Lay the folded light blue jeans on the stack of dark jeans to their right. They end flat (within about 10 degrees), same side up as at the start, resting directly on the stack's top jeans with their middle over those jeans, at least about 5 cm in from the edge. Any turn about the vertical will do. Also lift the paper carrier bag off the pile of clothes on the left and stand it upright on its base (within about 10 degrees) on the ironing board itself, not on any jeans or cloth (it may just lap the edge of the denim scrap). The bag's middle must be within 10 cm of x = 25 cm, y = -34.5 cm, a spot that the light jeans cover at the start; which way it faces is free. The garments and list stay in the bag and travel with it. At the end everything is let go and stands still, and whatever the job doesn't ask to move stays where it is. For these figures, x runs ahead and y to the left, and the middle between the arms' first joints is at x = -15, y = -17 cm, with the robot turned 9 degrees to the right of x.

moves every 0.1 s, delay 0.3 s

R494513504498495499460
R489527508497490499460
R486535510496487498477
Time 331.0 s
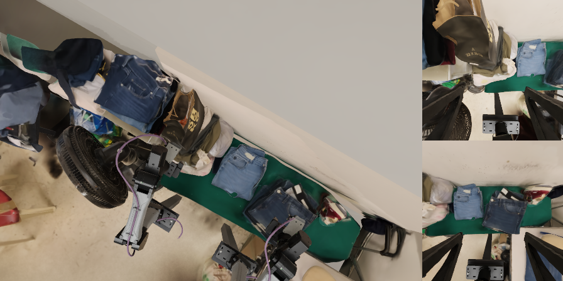C583 R574799202522588541587501451089 L457802271521590539585502448090

R485535513497485496500
R487531516499484494500
R489529516499484493500
R490530517499484493500
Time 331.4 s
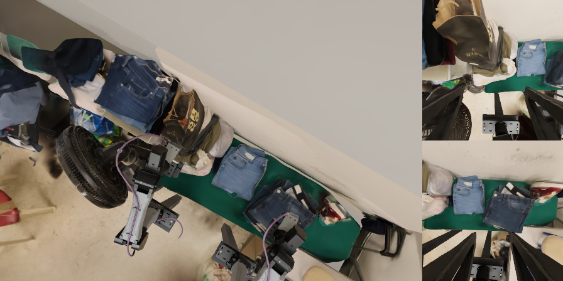C583 R570810203517591537591500458049 L457802271521590539585502448090

R490531517499484493500
R489531517499485494500
R489531517499484494500
R489532518499484494500
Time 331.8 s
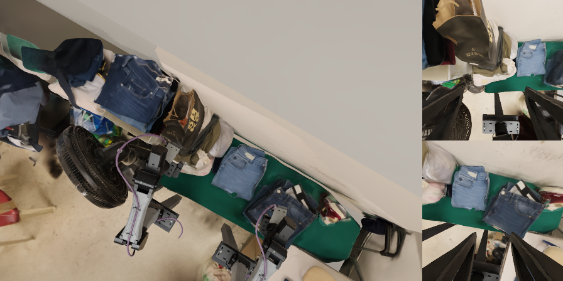C583 R565822207513593535596497474048 L457802271522590539585502448090

R489534518498484495500
R488537518498484495500
R488538518498484495500
R488536517498484495500
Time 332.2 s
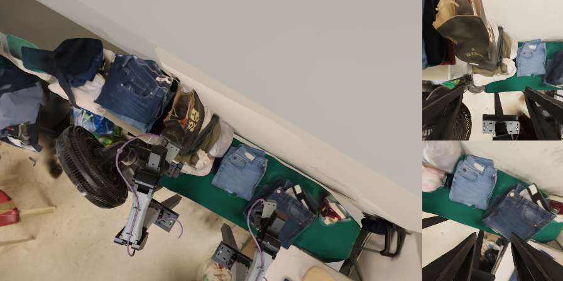C583 R559833210510594533599493490048 L457802271522590539585502448090

R489536518498485495500
R488536518498485496500
R487538518498485496500
R491527514499488497500
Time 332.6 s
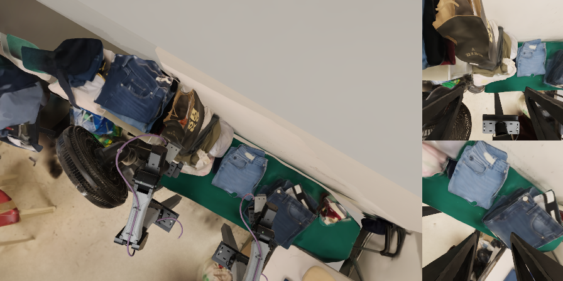C583 R554846213507595529599491506048 L457802271521590539585502448090

R492528513499488496500
R492530514499487496500
R488539514498485496500
R490531509498489498500
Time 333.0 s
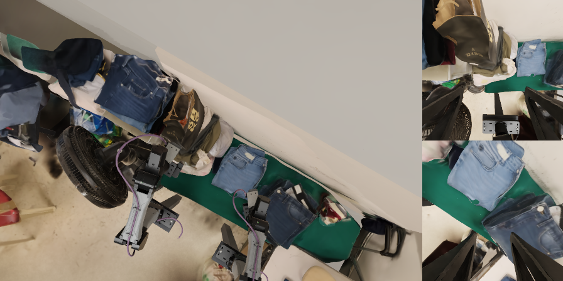C583 R550857217505596526597489520048 L457802271521590539585502448090

R491531510499488497500
R492532512499487497500
R490538512497485497500
R489543508496485497500
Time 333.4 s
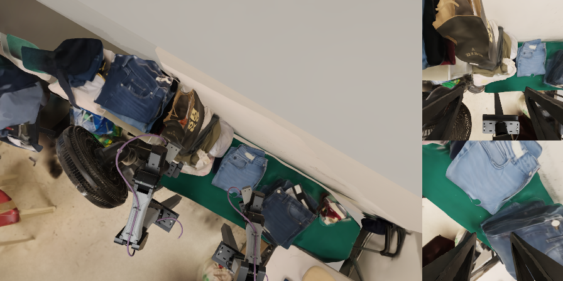C583 R547868220504597523594488532048 L457802271521590539585502448090

R490543508497486497500
R492538508498488497500
R493539507499488497500
R495540507499488498500
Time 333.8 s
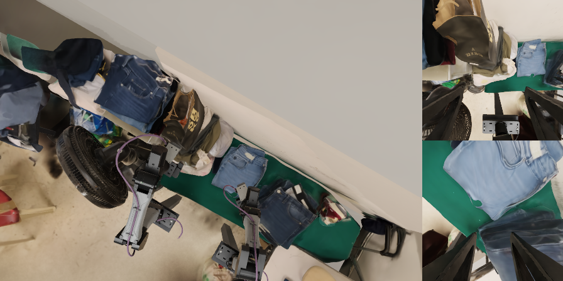C583 R544880222503598520589489545048 L457802271521590539585502448090

R495540506499488498500
R496528504499491498500
R496521506500492498500
R497518508501492498500
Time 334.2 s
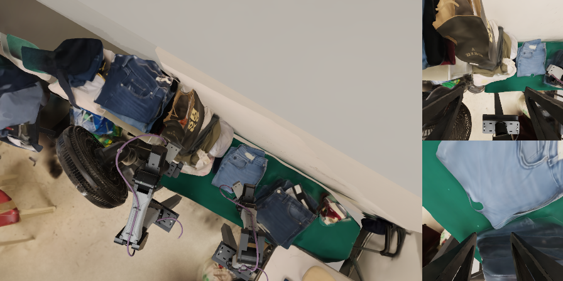C583 R542893223503599517583489554048 L457802271521590539585502448090

R497521507499493499500
R497520505499494499500
R497515505499494499500
R497512505500495499500
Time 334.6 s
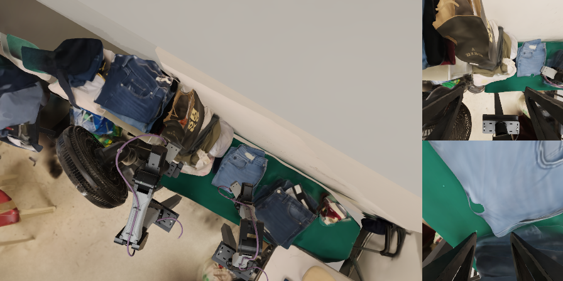C583 R541901224503599516579488560048 L457802271521590539585502448090

R498511504499495499500
R498512502499496499500
R498512501498496499500
R497512500498496500500
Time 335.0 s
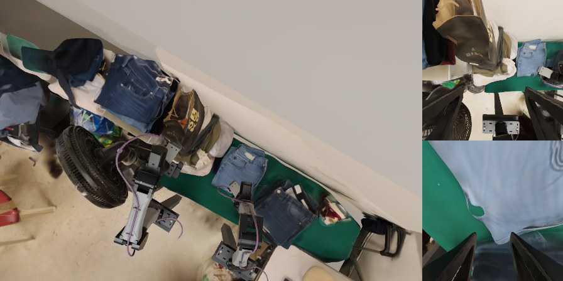C583 R540905225502599515576488563048 L457802271521590539585502448090

R497509500498497500500
R498506500
R498504500
R498504500
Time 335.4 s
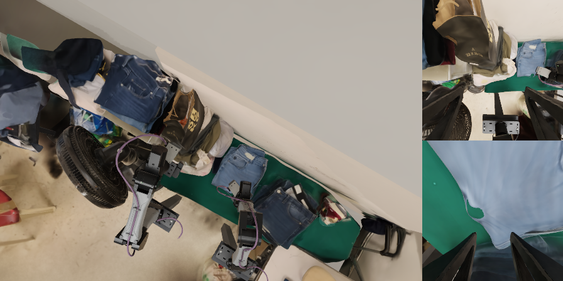C583 R540908225503599515575488565048 L457802271521590539585502448090

R498504499
R497504498
R497503498
R498502498
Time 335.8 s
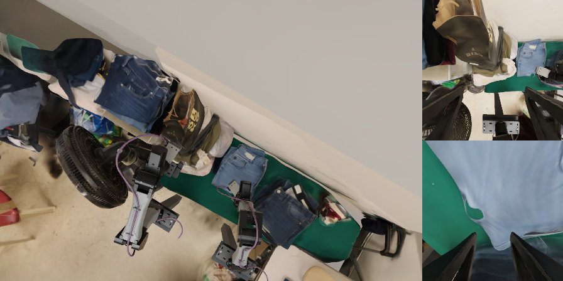C583 R540908226503599515575488566048 L457802271521590539585502448090

hold
R500501498
R500501497
R500500498
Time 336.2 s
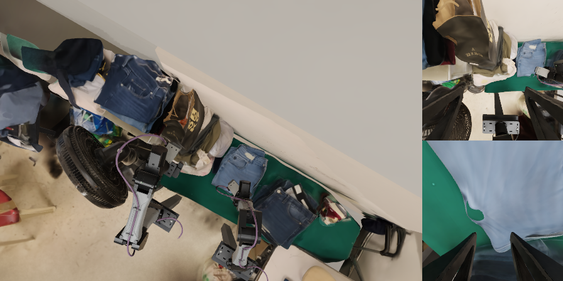C583 R540909226503599514574488567048 L457802271521590539585502448090

hold
hold
hold
hold
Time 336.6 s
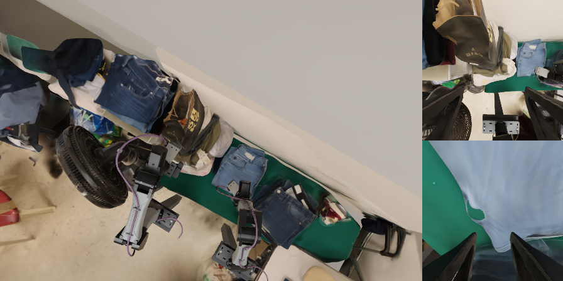C583 R540909225502599514574489567048 L457802271521590539585502448090

R500503501
R500505501
R500508502
R500508503
R500508505
R500508506
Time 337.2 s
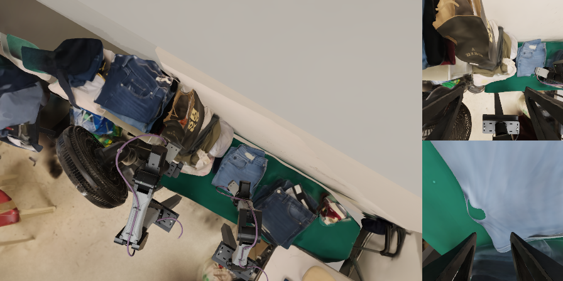C583 R539910225502599512574490567048 L457802271521590539585502448090

R500508506
R500507505
R500507505
R500507505
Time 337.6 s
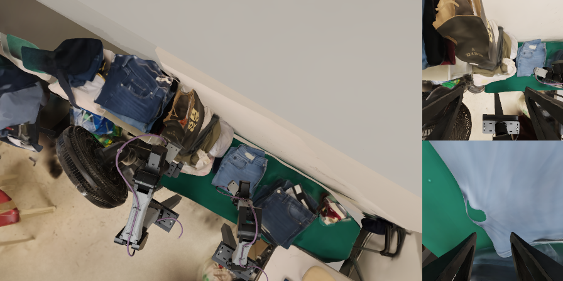C583 R539913225502599512574490567048 L457802271521590539585502448090

R500507505
R500508505
R500508504
R500507504
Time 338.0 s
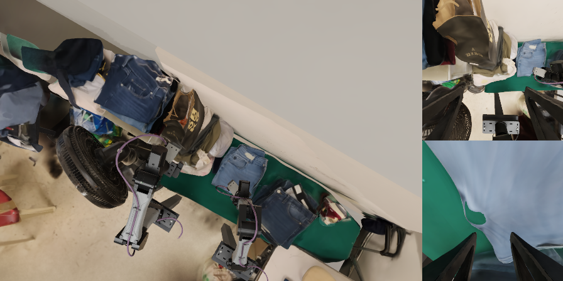C583 R539915225502599512574490567048 L457802271521590539585502448090

R500507504
R500507504
R500506504
R500507504
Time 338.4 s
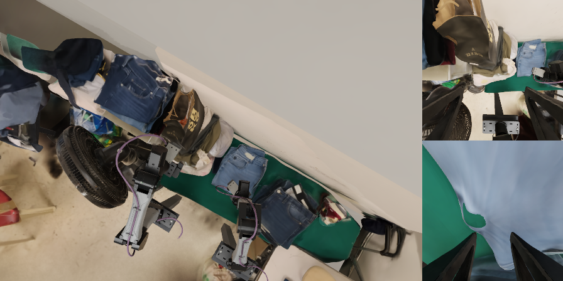C583 R540918225502599512574490567048 L457802271521590539585502448090

R500500500500500500500
hold
hold
hold
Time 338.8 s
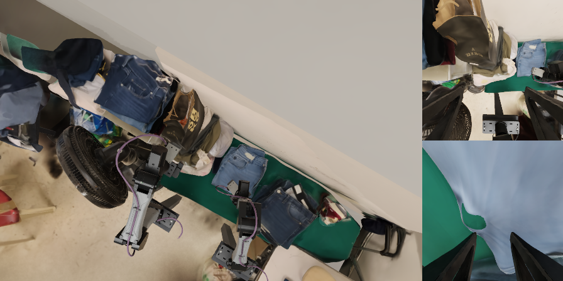C583 R539919225502599512574491567048 L457802271521590539585502448090

R500501500
R500502500
R500502500500500500460
R500502500500500500460
R500502501501500500470
R496503493498499502490
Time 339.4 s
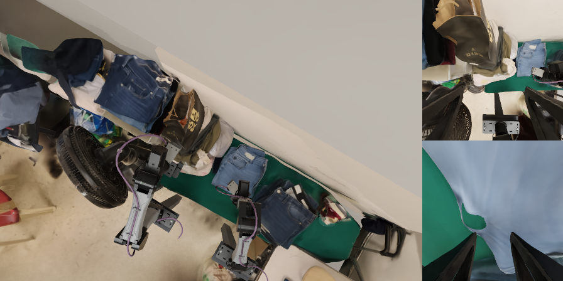C583 R540919225502599512574490567039 L457802271521590539585502448090

R496503492498499502492
R496503492498499502492
R496502493498499502492
R496502493
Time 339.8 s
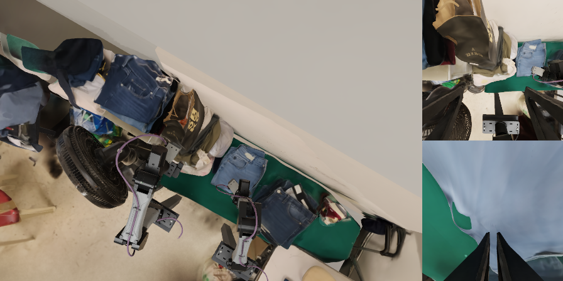C583 R541919227504599514574488566008 L457802271521590539585502448090

R496502494
R496502493
R496502493
R496502494
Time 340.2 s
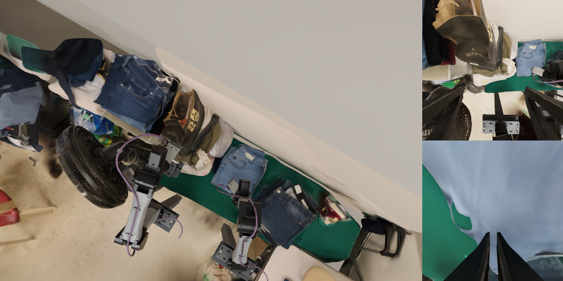C583 R541919227504599514574487566009 L457802271521590539585502448090

R496502494
R496502494497500502492
R497502494
R497502494
R497502494
R497502494
R497485497
R496469499
R498453504
R504441513
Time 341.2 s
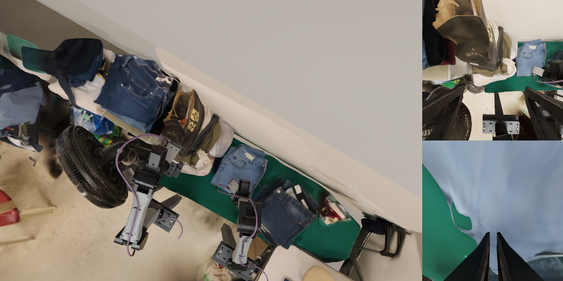C583 R541919227504599515574487566009 L457802271521590539585502448090

R510435524502500497492
R516429538505501496492
R517442540508501495492
R520439549510502494492
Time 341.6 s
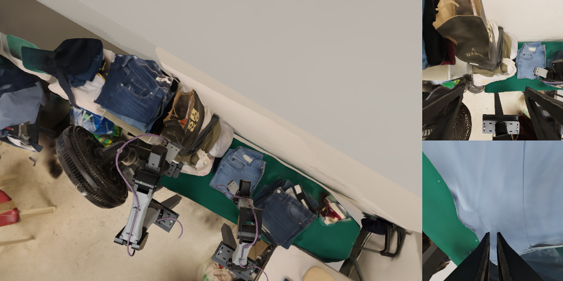C583 R538910224499600507573496568009 L457802271521590539585502448090

R523434555511502493492
R521441553512502493492
R520451548515501492492
R521445553515501491492
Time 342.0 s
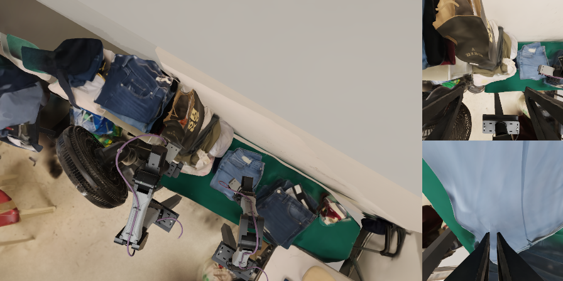C583 R540898226497600499573503568009 L457802271521590539585502448090

R520451551515501491492
R524435561515501490492
R520446552515501491492
R521436557514501490492
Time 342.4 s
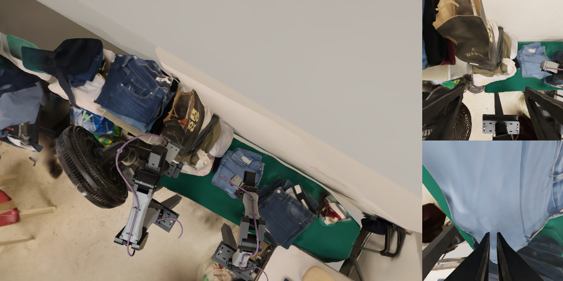C583 R542890231499600497573503568009 L457802271521590539585502448090

R517447548514501491492
R520437553513501490492
R519430550514501490492
R516438546515501491492
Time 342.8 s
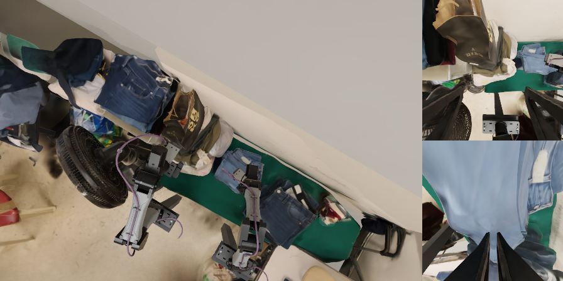C583 R545880238503600496574500568009 L457802271521590539585502448090

R515431543517502491492
R512422537519503491492
R512427537520503491492
R511439535520503491492
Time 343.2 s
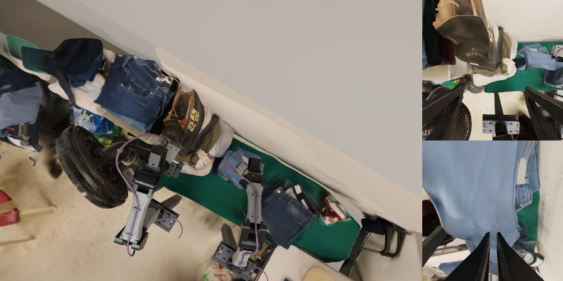C583 R548870244507600495573499568009 L457802271521590539585502448090

R510427533523505491492
R511430534524505491492
R512432536525505490492
R513439536525504491492
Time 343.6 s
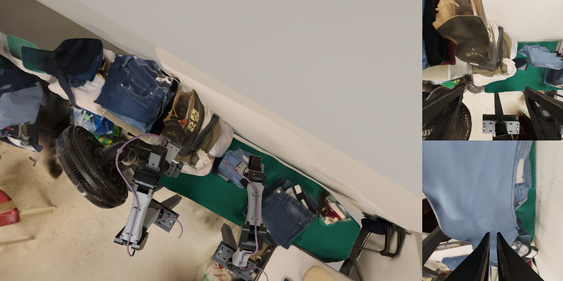C583 R548863245507599493573499568009 L457802271521590539585502448090

R512425534526505490492
R512428535526505490492
R512430535526504490492
R513437535526504490492
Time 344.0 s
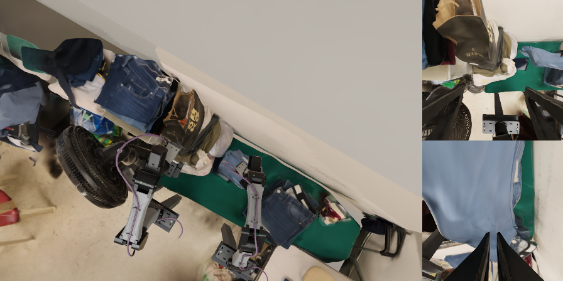C583 R547858244508599493574499567009 L457802271521590539585502448090

R512423532527504490492
R512426533527504490492
R512428535527504490492
R513436534527504490492
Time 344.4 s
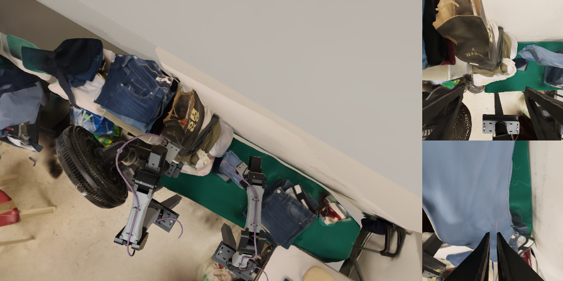C583 R547854244509599494575497566009 L457802271521590539585502448090

R514423530529510488492
R514426530529509488492
R515427531529509488492
R516435532528507489492
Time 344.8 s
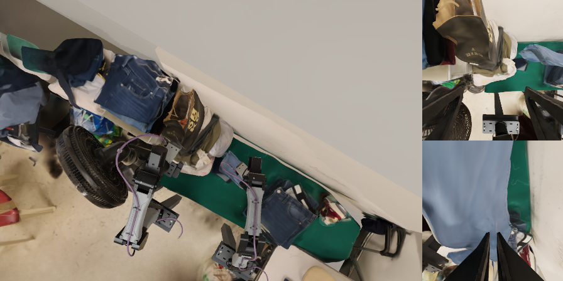C583 R547848243510599494575497566009 L457802271521590539585502448090

R517423526528512487492
R518428525527511487492
R518431525527510487492
R520420516528515485492
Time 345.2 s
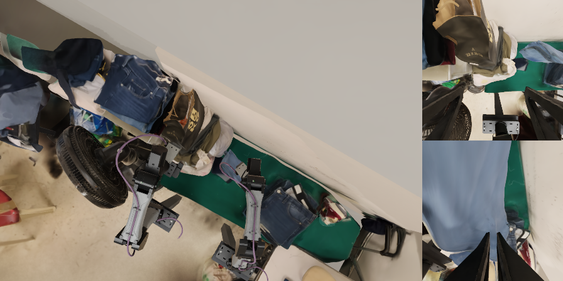C583 R546843243511599498577493563009 L457802271521590539585502448090

R521427515526514486492
R522431517525513486492
R522420512527517484492
R521426514526515485492
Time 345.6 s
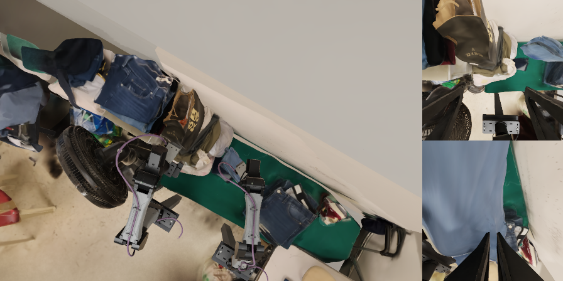C583 R545836243512599501581489558009 L457802271521590539585502448090

R521431516526513485492
R522421509528517484492
R523427511527515485492
R523432513527513485492
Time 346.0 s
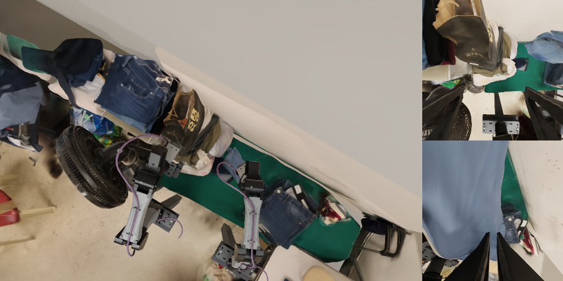C583 R545830241516599502584486552009 L457802271521590539585502448090

R523421507529517484492
R522427509527515484492
R522432511527513485492
R522441513526510486492
